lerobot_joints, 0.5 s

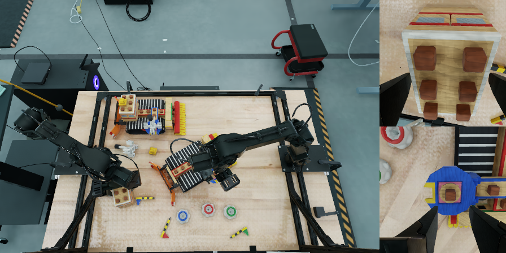R joints 13 113 109 -85 2 -16, -83 -91 172, 0 0 -100, 87 49 0, 30. L joints -29 72 41 -49 15 -136, -144 289 78, -28 -1 -96, 27 -96 -6, 77. Camera -304 19 1016, 43 -1 -90, -1 -100 0
{"right_j1.pos": 13.4, "right_j2.pos": 113.2, "right_j3.pos": 109.1, "right_j4.pos": -85.0, "right_j5.pos": 1.7, "right_j6.pos": -15.7, "right_grip.pos": 38, "left_j1.pos": -28.7, "left_j2.pos": 71.8, "left_j3.pos": 40.6, "left_j4.pos": -49.4, "left_j5.pos": 15.1, "left_j6.pos": -135.9, "left_grip.pos": 96}

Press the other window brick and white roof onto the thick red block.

{"right_j1.pos": 13.4, "right_j2.pos": 113.2, "right_j3.pos": 109.1, "right_j4.pos": -85.0, "right_j5.pos": 1.7, "right_j6.pos": -15.7, "right_grip.pos": 38, "left_j1.pos": -27.6, "left_j2.pos": 70.1, "left_j3.pos": 43.2, "left_j4.pos": -53.9, "left_j5.pos": 15.0, "left_j6.pos": -134.7, "left_grip.pos": 100}
